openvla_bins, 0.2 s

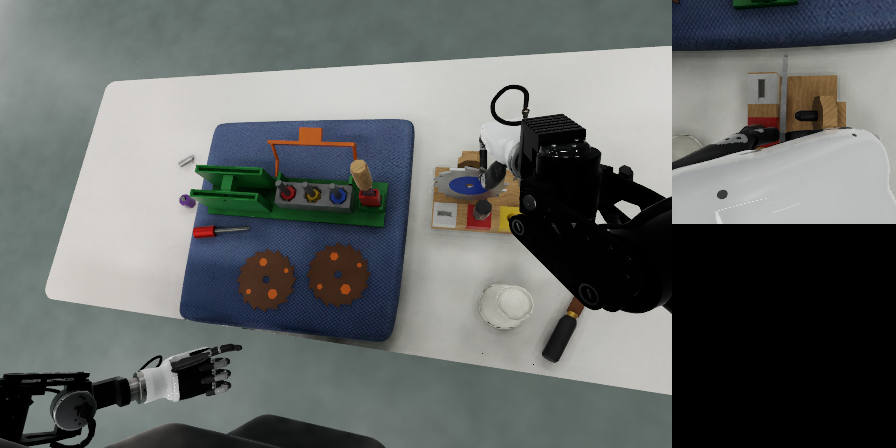R 227 -79 614, -19 33 93, 15 -92 36, 3, tips -36 134 216, -32 154 203, -40 120 159, -60 125 150, -80 130 142. L -182 224 716, 83 -56 -3, 21 25 95, 21, tips 36 127 222, 32 165 207, 41 123 159, 61 128 151, 82 135 145. Camera 745, -20 -25 -95

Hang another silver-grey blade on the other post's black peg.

128 128 128 128 128 128 0 128 128 128 128 128 128 128 128 128 128 128 128 128 128 128 128 128 128 128 128 128 71 128 128 128 128 128 128 128 128 128 128 128 128 128 128 128
